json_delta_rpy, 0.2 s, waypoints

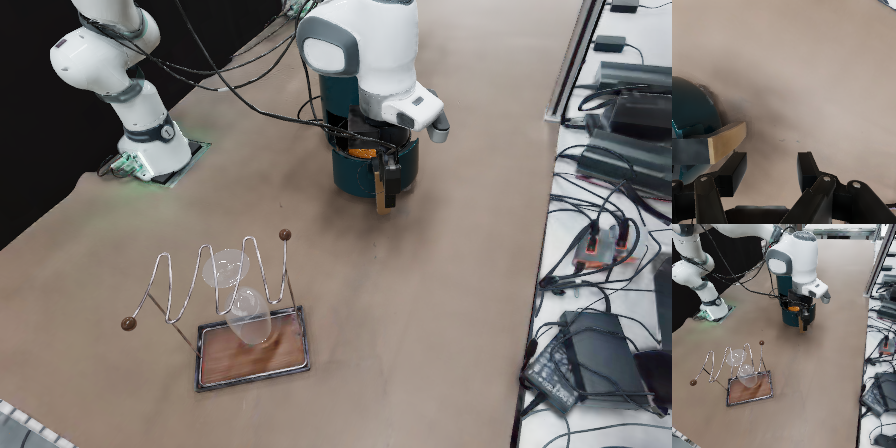R 687 -57 158, 0 0 -100, 48 -88 0, 52. Camera 888 -607 724, -34 57 -75, 91 41 -10

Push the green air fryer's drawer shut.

{"arm": {"position": {"x": -1.3, "y": 8.2, "z": -43.7}, "rotation": {"roll": -0.2, "pitch": 1.1, "yaw": -2.7}, "grip": 0.84}}
